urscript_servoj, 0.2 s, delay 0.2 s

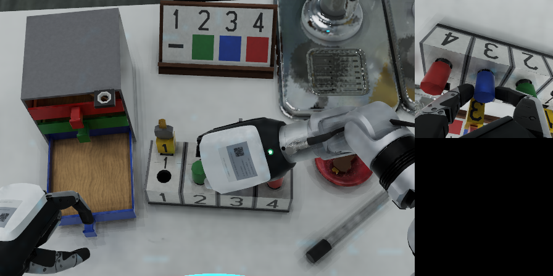R joints -66 -44 65 28 -93 -47 -42, 336 -25 85, 36 0 -93, -20 98 -8, 25, tips 11 112 168, 7 158 176, -1 112 105, -22 117 102, -41 128 102. L joints 18 116 -49 -23 -10 -24 49, 218 186 133, 3 -69 -72, 99 -5 9, 33, tips 14 109 163, 20 164 177, 17 111 102, 38 117 97, 57 126 94. Camera -18 -4 843, 48 3 -88, 2 -100 -3
servoj([-1.1581, -0.7658, 1.1380, 0.4903, -1.6264, -0.8224, -0.7244]) # right
rq_move(189) # right
set_thumb([0.011, 0.112, 0.168]) # right
set_index([0.007, 0.158, 0.176]) # right
set_middle([-0.001, 0.112, 0.105]) # right
set_ring([-0.022, 0.117, 0.102]) # right
set_little([-0.041, 0.128, 0.102]) # right
servoj([0.3088, 2.0329, -0.8630, -0.4005, -0.1746, -0.4141, 0.8536]) # left
rq_move(167) # left
set_thumb([0.014, 0.109, 0.163]) # left
set_index([0.020, 0.164, 0.177]) # left
set_middle([0.017, 0.111, 0.102]) # left
set_ring([0.038, 0.117, 0.097]) # left
set_little([0.057, 0.126, 0.094]) # left

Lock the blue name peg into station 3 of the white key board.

servoj([-1.1614, -0.7613, 1.1452, 0.5010, -1.6295, -0.8292, -0.7291]) # right
rq_move(158) # right
set_thumb([0.011, 0.110, 0.169]) # right
set_index([0.007, 0.160, 0.176]) # right
rq_move(151) # left
set_little([0.057, 0.126, 0.093]) # left
